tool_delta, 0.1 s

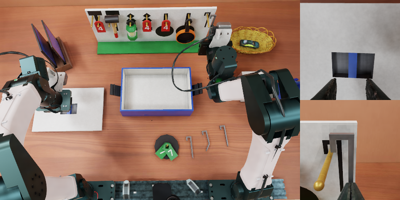R 209 660 482, 0 6 100, 100 0 0, 4. L -309 726 226, -4 99 14, 100 4 3, 33. Camera 795, -1 95 32, 100 1 0

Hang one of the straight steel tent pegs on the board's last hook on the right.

R500495501500500500496 L500500500500500500499
